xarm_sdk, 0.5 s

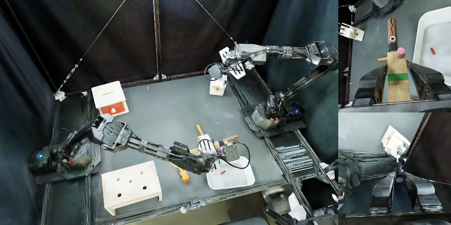R 189 -306 229, 46 -22 -86, 87 28 39, 14. L -150 -109 131, 51 -54 -67, -82 -8 -56, 42. Camera -510 150 905, 60 -13 -79, -22 -97 -1
right.set_servo_cartesian([189.1, -306.2, 228.7, 155.4, 18.6, 99.7])
right.set_gripper_position(199)
left.set_servo_cartesian([-150.2, -109.4, 130.8, -139.9, -29.3, -106.7])
left.set_gripper_position(592)

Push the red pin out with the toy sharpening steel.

right.set_servo_cartesian([194.0, -307.9, 219.2, 155.2, 18.5, 99.6])
right.set_gripper_position(0)
left.set_servo_cartesian([-150.3, -109.4, 131.1, -139.9, -29.3, -106.7])
left.set_gripper_position(351)
